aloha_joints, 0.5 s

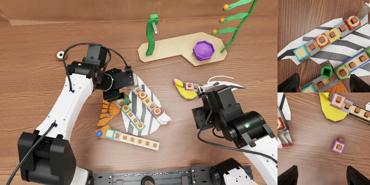R joints 21 57 52 -63 3 6, 217 -186 184, 41 7 -91, 24 -97 3, 57. L joints -14 96 75 -54 28 68, 326 86 160, 8 -52 -85, -100 -8 -4, 60. Camera 44 46 888, 34 -2 -94, -6 -100 0
[-0.239, 1.676, 1.308, -0.950, 0.497, 1.189, 0.63, 0.375, 0.997, 0.906, -1.103, 0.047, 0.097, 0.61]

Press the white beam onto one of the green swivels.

[-0.197, 1.481, 1.167, -0.924, 0.420, 0.907, 0.63, 0.699, 1.130, 1.015, -1.129, 0.088, 0.171, 0.61]
